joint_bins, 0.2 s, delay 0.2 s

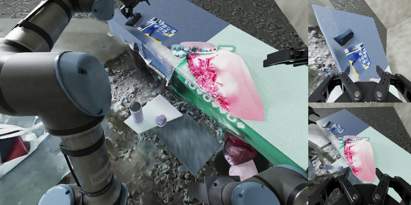R joints -71 -52 -112 -77 81 16, 370 -363 593, 50 1 -87, 1 -100 -1, 87. L joints -90 -123 -65 -52 64 -30, 829 60 482, 46 -44 -77, 24 -78 58, 88. Camera 73 9 917, 46 -1 -89, -1 -100 0

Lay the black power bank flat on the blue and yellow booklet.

128 128 128 128 128 128 255 129 109 154 120 136 162 255
